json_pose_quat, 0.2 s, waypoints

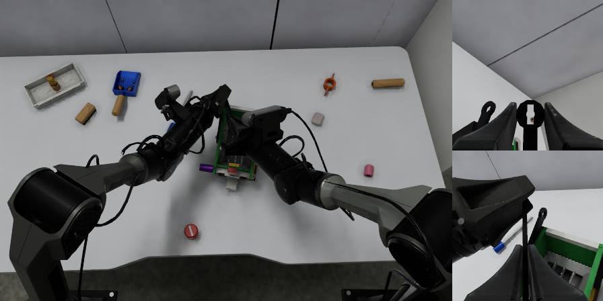R 380 -14 148, 77 51 -37, 41 -85 -32, 5. L 444 16 168, 80 -59 -9, -21 -42 88, 29. Camera 9 2 853, 40 0 -92, -1 -100 -1
{"right": {"position": [0.380, -0.014, 0.148], "rotation": [0.252, -0.823, -0.097, -0.500], "gripper": 0.005}, "left": {"position": [0.444, 0.016, 0.168], "rotation": [0.511, 0.720, 0.166, 0.439], "gripper": 0.029}}

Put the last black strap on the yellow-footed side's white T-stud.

{"right": {"rotation": [0.253, -0.823, -0.096, -0.500], "gripper": 0.000}, "left": {"position": [0.446, 0.014, 0.168], "rotation": [0.509, 0.722, 0.165, 0.439], "gripper": 0.000}}
